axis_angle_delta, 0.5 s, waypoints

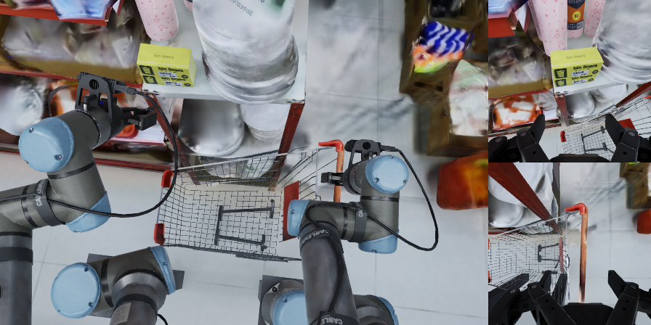R 355 -367 -81, 20 1 -98, 1 -100 0, 88. L 418 179 140, 63 -10 -77, -15 -99 1, 88. Camera 88 -114 893, 28 3 -96, 12 -99 0

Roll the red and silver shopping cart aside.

right position: -0.3 -0.5 -2.9; rotation: -0.11 0.99 0.01 1.3
left position: 0.4 -1.2 -0.9; rotation: -0.22 -0.80 -0.56 1.2
